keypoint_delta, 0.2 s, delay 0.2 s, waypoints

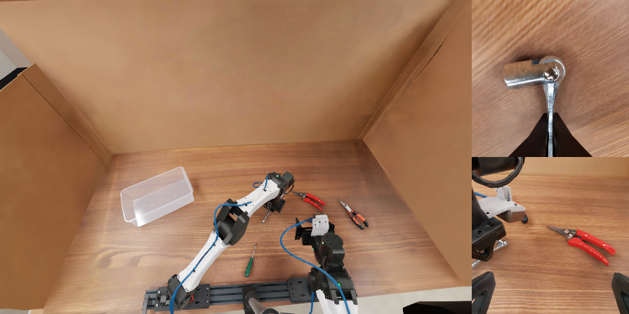R 271 768 279, -1 39 92, 100 -4 3, 94. L 141 886 379, 0 100 -1, 83 -1 -56, 5. Camera 900, -2 78 62, 100 3 0

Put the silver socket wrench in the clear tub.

R500500500 L491470499494500505502500499
